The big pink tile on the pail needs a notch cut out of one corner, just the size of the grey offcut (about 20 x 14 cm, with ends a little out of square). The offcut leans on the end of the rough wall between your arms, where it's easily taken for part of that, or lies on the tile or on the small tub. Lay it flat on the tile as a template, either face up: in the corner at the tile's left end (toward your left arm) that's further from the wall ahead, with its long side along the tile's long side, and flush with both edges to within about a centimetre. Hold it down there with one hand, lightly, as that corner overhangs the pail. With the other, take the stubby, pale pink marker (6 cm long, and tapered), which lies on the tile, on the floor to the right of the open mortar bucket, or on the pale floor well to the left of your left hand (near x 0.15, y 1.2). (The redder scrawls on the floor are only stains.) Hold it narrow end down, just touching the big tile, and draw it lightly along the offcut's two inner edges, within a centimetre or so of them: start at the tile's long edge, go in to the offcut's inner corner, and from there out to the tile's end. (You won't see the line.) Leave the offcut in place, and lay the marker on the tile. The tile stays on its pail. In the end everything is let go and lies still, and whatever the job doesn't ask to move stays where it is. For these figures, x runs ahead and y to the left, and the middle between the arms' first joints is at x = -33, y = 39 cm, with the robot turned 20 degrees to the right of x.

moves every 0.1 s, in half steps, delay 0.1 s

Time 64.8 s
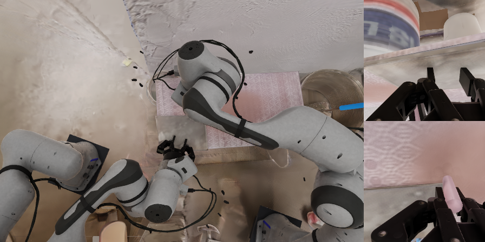C580 R529723296519595474598481505019e603644235 L507728272519576563404500528042e388662183

R534510494
R520510495
R510506496 L500498500
R504500500
R502494502
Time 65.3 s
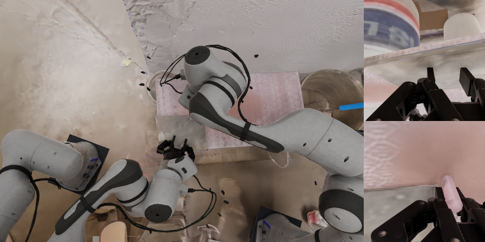C580 R533726295521594474598480505019e606641233 L507728272519576563404500528042e388662183

R502492504
R502490504 L500496500
R502490504
R504490504 L500496500
R502492502 L500496500
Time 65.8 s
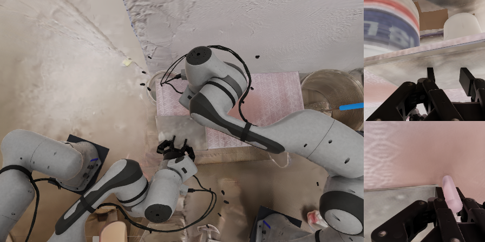C580 R534725295519595475598481505019e606640232 L507728272519576563404500528042e388662183

L500496500
L500494500
R498504498 L500494500
R498504500 L500494500
R498504500 L500494500
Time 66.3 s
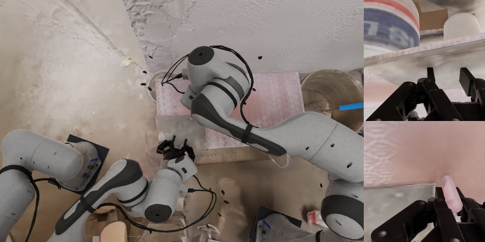C580 R534724295519595475598482505019e606638231 L507728272519576563404500528042e388662183

L500494500
R496500502 L500494500
L500494500
R496500502 L500494500
L500494500
L500494500
L500494500
L500494500
L500494500
L500494500
L500494500
L500494500
L500494500
L500494500
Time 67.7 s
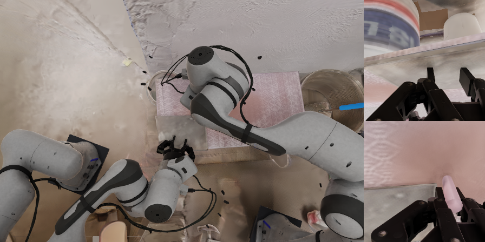C580 R533724296519595475598482505019e606639231 L507728272519576563404500528042e388662183

L500494500
L500494500
L500496500
hold
R502500498 L500498500
R504504496498500498490 L500500500
R504508496498500496490 L500502500
R504512496496500496490 L500504500
R504514498 L500506500
R504512500 L500506500
R506510502 L500508500
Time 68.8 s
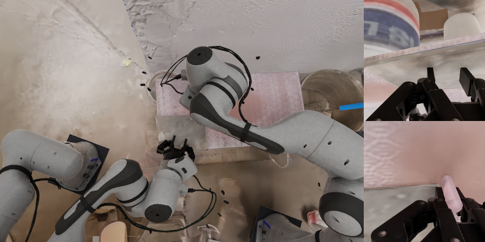C580 R533726295519595473598482506019e606640232 L507728272519576563404500528042e388662183

R506510502 L500510500
R506510502 L500512500
R506510502 L500512500
R500512502 L500514500
R494512502 L500516500
R484512503502502498490 L500516500
R476512503 L500518500
R466514502502502502490 L500518500
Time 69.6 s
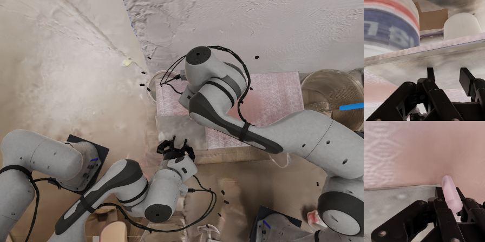C580 R532726295519594474598481506019e605640232 L507728272519576563404500528042e388662183

R460516500 L500518500
R458516502502504504490 L500520500
R456514502502504504490 L500520500
R454518502504504504490 L500518500
R452516502504504506490 L500518500
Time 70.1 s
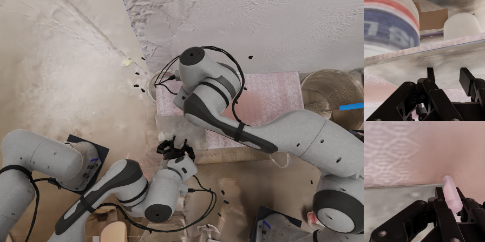C580 R527726294518595474598483507019e602642233 L507728272519576563404500528042e388662183

R450514504504504506490 L500516500
R448512504504504506490 L500514500
R448514504502504506490 L500514500
R448518504502504506490 L500512500
R450520504502506506490 L500512500
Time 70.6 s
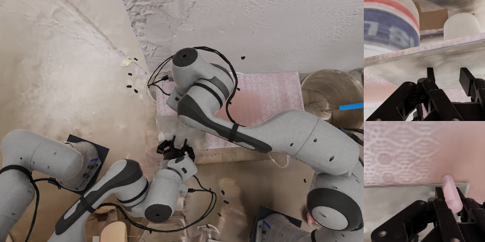C580 R520726294516595474599485507019e599644234 L507728272519576563404500528042e388662183

R450520504504506506490 L500510500
R448524504504506506490 L500510500
R446522503504504506490 L500510500
R446520503504504506490 L500510500
R444524503502504506490 L500510500
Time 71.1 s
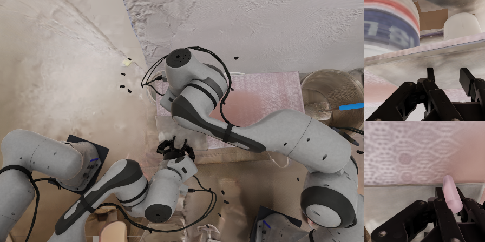C580 R514726294514596475599487507019e596647235 L507728272519576563404500528042e388662183

R446520503502504506490 L500510500
R446522503502506506490 L500510500
R446526503504506508490 L500510500
R446526503504506508490 L500508500
R444524503504504508490 L500508500
